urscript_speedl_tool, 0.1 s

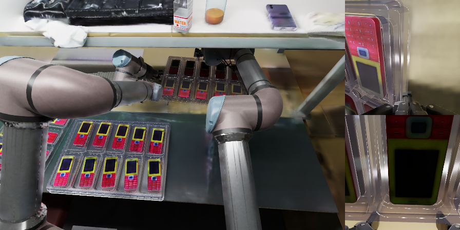R 177 745 909, 7 92 40, -99 0 17, 88. L -98 732 742, 45 80 40, -89 42 15, 0. Camera 754, -3 83 56, 100 4 0

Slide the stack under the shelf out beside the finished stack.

speedl(in_tool([0.030, -0.063, -0.010, -0.01, 0.11, -0.04]), a=5) # right
rq_move(0) # right
speedl(in_tool([0.049, -0.063, 0.010, -0.03, 0.00, -0.03]), a=5) # left
rq_move(254) # left
